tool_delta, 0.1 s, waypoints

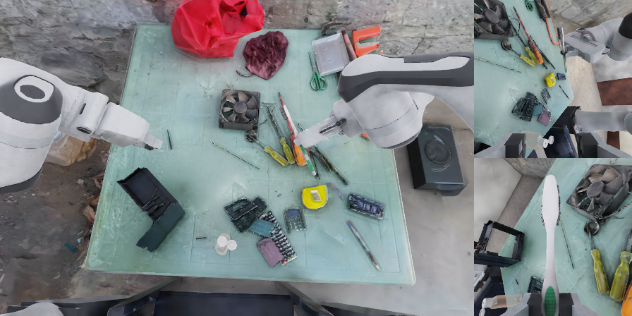R 159 695 335, -74 66 -13, 51 67 54, 12. L -173 580 270, 81 55 -18, 49 -82 -31, 40. Camera 860, 0 92 38, 100 0 0

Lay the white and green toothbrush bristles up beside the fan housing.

R520447529531517505495 L531497593465499515501
